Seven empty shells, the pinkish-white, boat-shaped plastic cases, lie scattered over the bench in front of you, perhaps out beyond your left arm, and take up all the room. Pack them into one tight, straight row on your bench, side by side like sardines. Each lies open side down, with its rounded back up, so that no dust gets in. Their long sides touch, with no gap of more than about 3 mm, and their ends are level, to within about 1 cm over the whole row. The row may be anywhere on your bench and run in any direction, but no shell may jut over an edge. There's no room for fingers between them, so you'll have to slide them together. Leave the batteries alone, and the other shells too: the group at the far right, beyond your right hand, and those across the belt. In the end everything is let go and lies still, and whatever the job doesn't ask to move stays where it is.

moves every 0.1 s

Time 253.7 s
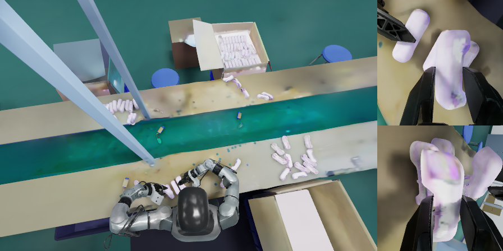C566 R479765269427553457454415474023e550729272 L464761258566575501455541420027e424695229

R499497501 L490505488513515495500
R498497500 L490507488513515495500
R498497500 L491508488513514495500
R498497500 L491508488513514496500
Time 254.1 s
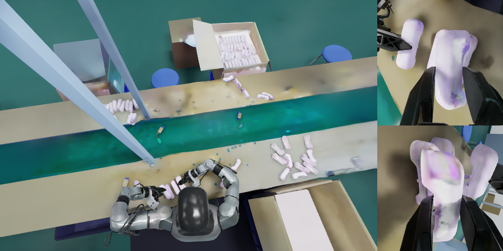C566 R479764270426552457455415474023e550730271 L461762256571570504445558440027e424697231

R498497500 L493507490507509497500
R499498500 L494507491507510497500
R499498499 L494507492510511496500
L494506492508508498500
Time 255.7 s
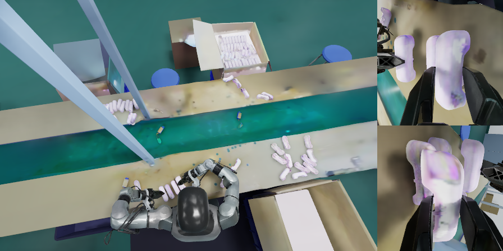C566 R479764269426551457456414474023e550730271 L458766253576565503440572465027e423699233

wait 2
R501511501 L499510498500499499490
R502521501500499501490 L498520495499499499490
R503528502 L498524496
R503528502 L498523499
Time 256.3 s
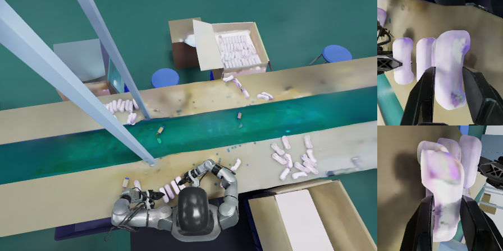C566 R479769269425549456458413475023e548731271 L458772252577564502441572464027e423702235

R503521501 L498516501
R503514500 L498510501
R502509500 L499505501
R501506499 L500503500
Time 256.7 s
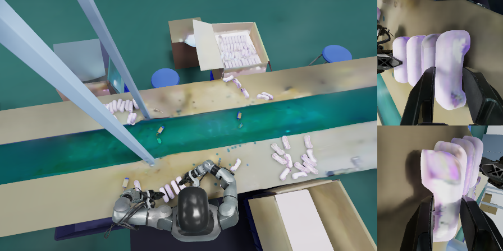C566 R479773270425550456457413475023e547732271 L458775252576565503441572464027e423704237

R501505499 L500502500
R501504499
R503505500500500499514 L501500500500500500514
R504505501 L503498500500500500508
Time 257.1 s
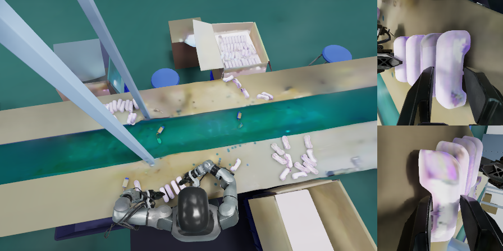C566 R479773270425549457457413475030e547732271 L458776252576565503441572464033e423704237

R506504502503499495507 L495495497500500500510
R508503503506499490500 L486492495500500500505
R513500506508499485508 L489481496499501499500
R518499508509500483509 L496472499
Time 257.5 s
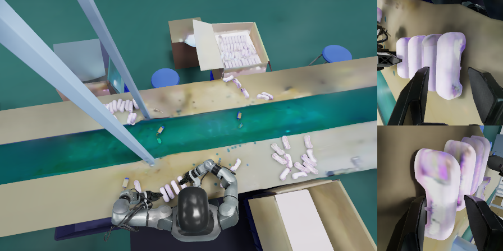C566 R482774272431560460448420469039e549731271 L454771251576565503441572463040e423702235

R518492508508499484506 L510476506498501496500
R516487506506499487500 L520487508497502494500
R508477503503501492500 L529489514497502493500
R504472500502503496500 L533485518498501494500
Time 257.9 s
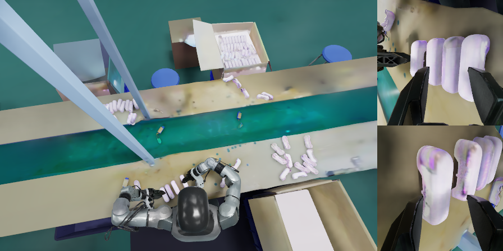C566 R487769274441573466436432464043e553726272 L461766254579561500443573462040e423701235

R501475499501503498500 L529484515498501495500
R508484500501506496500 L528480514498501495506
R516492501501509493500 L529476515498501494506
R518496500501509493500 L528476514498501494500
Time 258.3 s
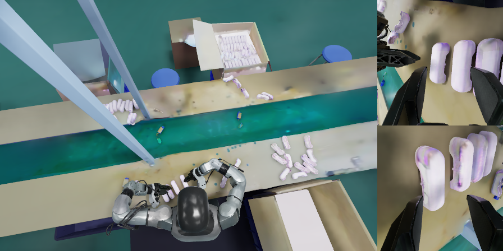C566 R492764275443578473429437469043e559723271 L470761259582557497447575461045e423702238

R524498499501508493500 L525477513498501494500
R532500499502509493500 L524477512498501494500
R534500501502509493500 L523478511499501494500
R533498501503509493500 L522479511499501494506
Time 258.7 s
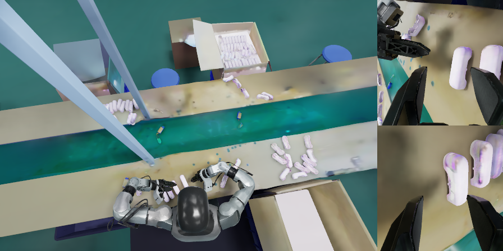C566 R503764275448583481420445476043e568720266 L477754263585553495450577459046e424702240

R535498501503510493500 L521480511499501494506
R534499501502509493500 L519482510499501494500
R533499502502509493506 L517482510499501494500
R536500502503510492506 L517482510499501494500
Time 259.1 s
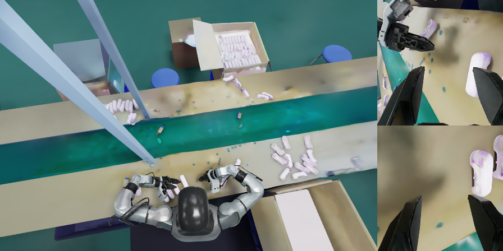C566 R516764276455588489413453485047e576715259 L483749266588547492454578458050e424703243

R531500501503509493500 L514484509499501495500
R530499502503510492500 L514485508498501494500
R533500504503512490500e510487480 L515485509498501494500
R537501503503515488500e510486478 L515484509498501493500
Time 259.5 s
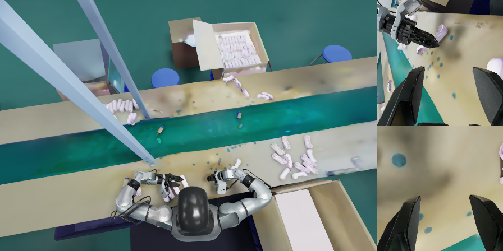C566 R527765277463593496407462494048e580709253 L487746268590543490457579457050e425704246

R533500503504515489500 L514484508498501492500
R530499505505515488500 L512485507498502492500
R527499505505515488500 L511486507498502492500
R524500504504515488500 L510487507499501494500
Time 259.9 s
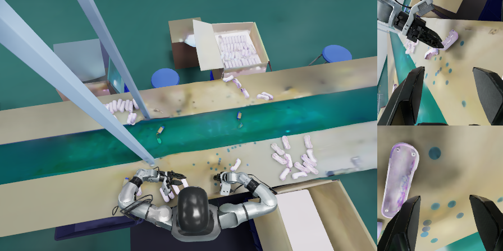C566 R538765278478597508403477512048e583703247 L491742270593534487464581454050e426706250

R523501503503515488500 L509487506499501495500
R515501502502510492500 L507489504500501496500e501505503
R515501501502511491500 L504492503500501497500e500505501
R516501501502511490500 L503492503502500497500
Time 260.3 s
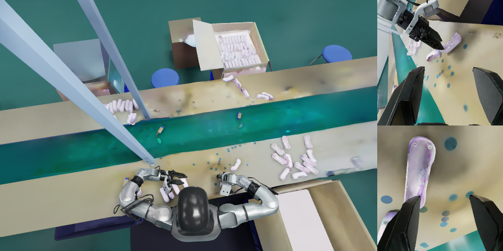C566 R543765279489599513404486524048e583701245 L492741271594532486465581452050e426708251

R514501501502510492500 L503491504503501498500
R513502501502510492500 L503493503
R513502500502510491500 L502494502
R513502500502510491500 L502494501
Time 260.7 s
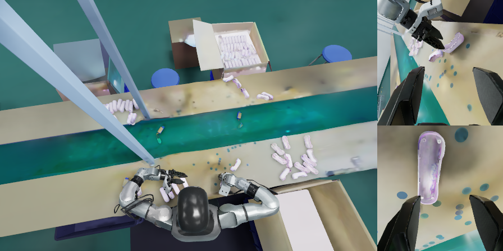C566 R546765280499599516407493535048e583701244 L493740272594531486466582453050e426708251

R510502500501507494500 L501496501
R510503501501506494500 L501498501
R511504501501506494500
R511505501502506493500
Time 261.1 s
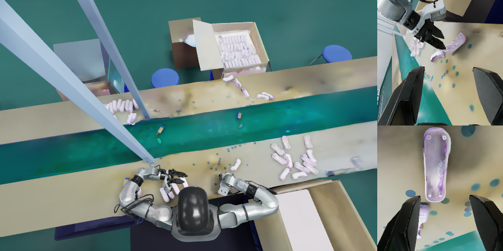C566 R548765280505599517409497542048e583702245 L493739272594531486466582454050e427707251

R509504500502504495500
R506502500501501497500
R506501500
R505501501
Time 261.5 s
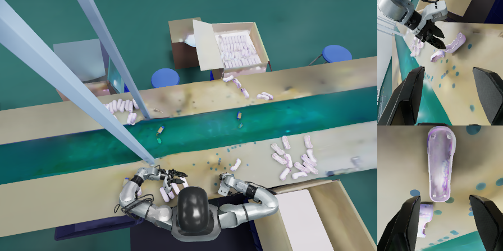C566 R549766280508598517410500544048e584703245 L493739272594531486466582454050e427708251

R505501501
R505502501
R504501501
R503501501
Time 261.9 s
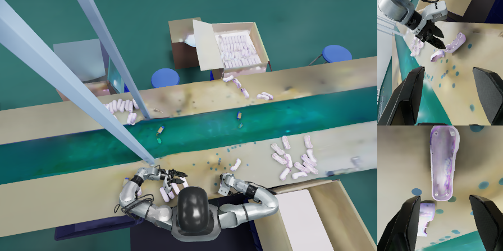C566 R550766280509598518410500544048e584703245 L493740272594531486466582454050e427708251

hold
hold
hold
hold
R500511500
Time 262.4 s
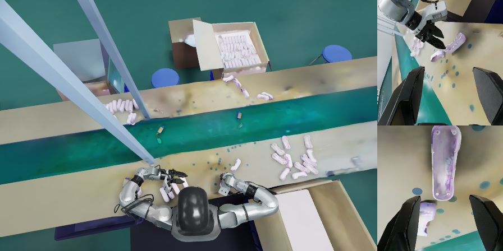C566 R550766280509598518410501544048e583704245 L493740272594531486466582454050e427708251

R500523500500501499500
R501529501
R503528502
R503519501501501499495
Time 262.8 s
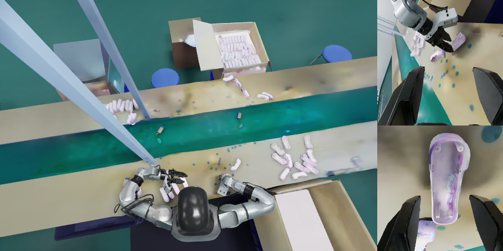C566 R550776280510598517411501545048e583710246 L493740272594531486466582454050e427708251

R501512501501500500495
R500505501501500500489
R499502501500500500491
R499501500500500500478
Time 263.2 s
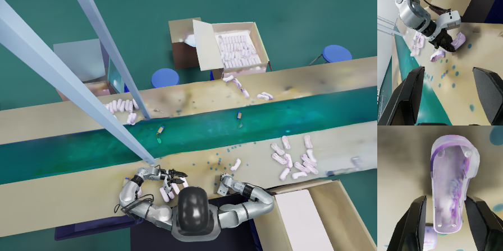C566 R551778280510598518411501545032e583712246 L493740272594531486466582454050e427708251

R499500500500500501482
R498500500500500501490
R498499500500500501492
R497487500500500504492
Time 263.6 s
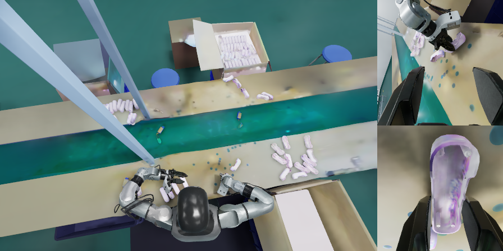C566 R551777280510598518411501545027e583711245 L493740272594531486466582454050e427708251

R496474500500500507492
R487469500500500515490
R477471501500499522490
R467477503500500525490
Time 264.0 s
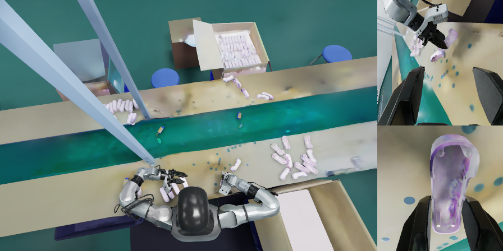C566 R548767281494598518412486545027e584701243 L493740272594531486466582454050e427708251

R461482503500500526490
R459489505501501526490
R461493505501501525490
R462495505501501525490
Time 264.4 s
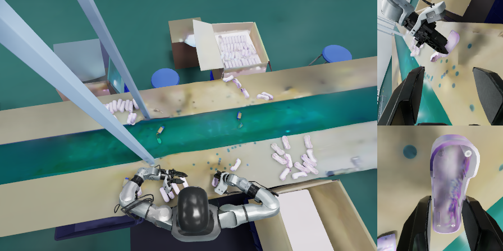C566 R534764281465592518420460545027e584702243 L493740272594531486466582454050e427708251

R463496505501501525490
R464490506501501525490
R464485506501501524490
R465481505500500524490e499519501
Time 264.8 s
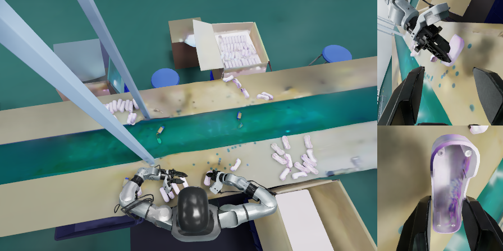C566 R522760282440578518435439545027e584708244 L493740272594531486466582454050e427708251

R466478505501500525490e498521500
R470478506501501525490
R472478506502501524490
R475481505501501525490
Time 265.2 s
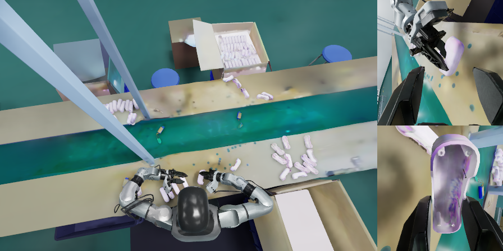C566 R511754283420557518456423545027e583716245 L493740272594531486466582454050e427708251

R478483504501500525490
R482485504501500525490
R483487502501500524490
R486488501501500524490
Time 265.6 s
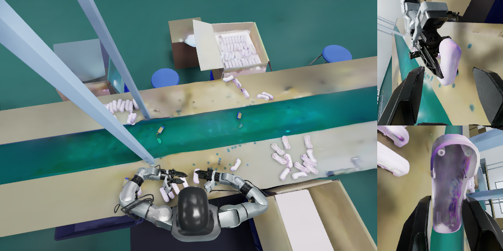C566 R505749285406530519482413545027e580724245 L493740272594531486466582454050e427708251

R487489501501500524490
R490490501501500523490
R491492500501500521490
R495494499500499515490
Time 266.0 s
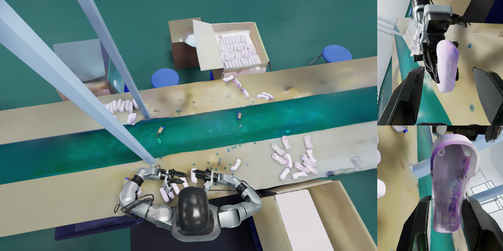C566 R502747285402504519505411545027e576731245 L493740272594531486466582454050e427708251

R495494499500499517490
R494492500501499521490
R493492500501500521490
R495494500501500517490
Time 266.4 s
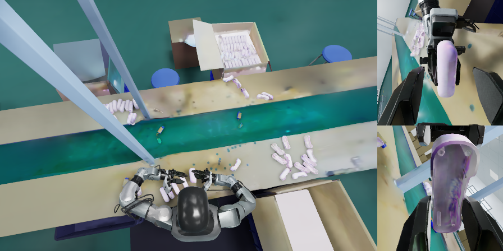C566 R500745285403484519523414545027e571737246 L493740272594531486466582454050e427708251

R498496499501499510490
R499497499500499505490
R500497499
R499496500
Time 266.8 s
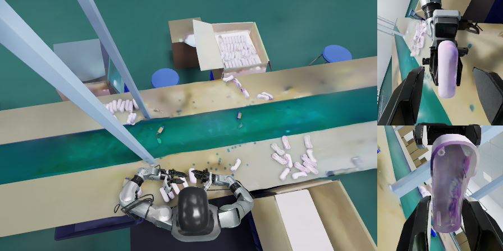C566 R499745285404477519529416545027e569739247 L493740272594531486466582454050e427708251

R499495500
R499495500
R499495500
R499496500
R499498500
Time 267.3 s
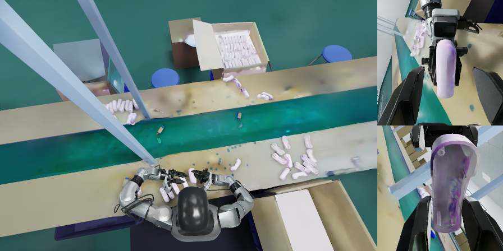C566 R499744285405476519530416546027e569739247 L493740272594531486466582454050e427708252

hold
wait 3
L510503500499500499500
L520506499499500498500
L525509499
